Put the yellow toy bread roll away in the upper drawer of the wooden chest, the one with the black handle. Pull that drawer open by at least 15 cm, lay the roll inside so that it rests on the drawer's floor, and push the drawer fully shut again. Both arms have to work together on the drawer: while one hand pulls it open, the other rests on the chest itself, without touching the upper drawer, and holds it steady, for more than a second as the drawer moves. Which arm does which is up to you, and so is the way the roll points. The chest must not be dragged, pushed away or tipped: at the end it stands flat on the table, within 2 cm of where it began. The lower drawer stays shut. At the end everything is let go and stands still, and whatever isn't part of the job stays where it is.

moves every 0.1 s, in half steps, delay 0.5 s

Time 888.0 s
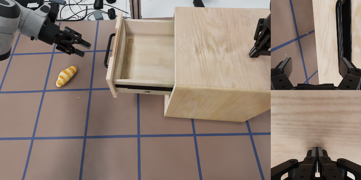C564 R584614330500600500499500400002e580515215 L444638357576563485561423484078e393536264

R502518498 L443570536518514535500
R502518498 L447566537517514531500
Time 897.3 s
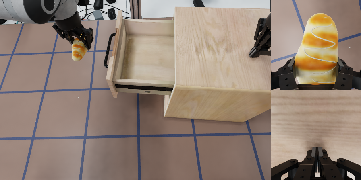C564 R584614330500600500499500400002e580515215 L448625357501600501595500470050e413527247

R502518498 L587474494497490503490
R502518498 L592480498497490503490
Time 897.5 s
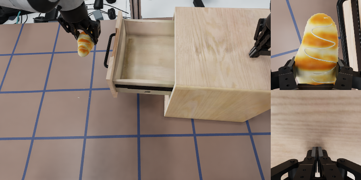C564 R584614330500600500499500400002e580515215 L458616355501600502597499474050e415526245

R502518498 L596488499497490503490
R502518498 L598494500498490502490
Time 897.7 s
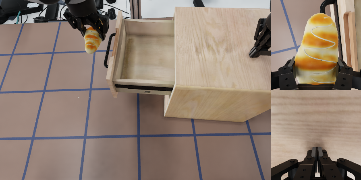C564 R584614330500600500499500400002e580515215 L464613354502600502597499476050e415526245

R502518498 L601498502498490502490
R502518498 L601508502498490502490
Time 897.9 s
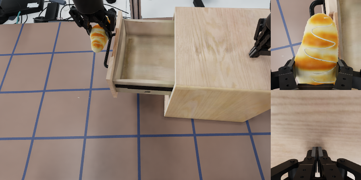C564 R584614330500600500499500400002e580515215 L470610352502600501598499478050e417526245

R502518498 L601514502497488503490
R502518498 L599520502497488503490
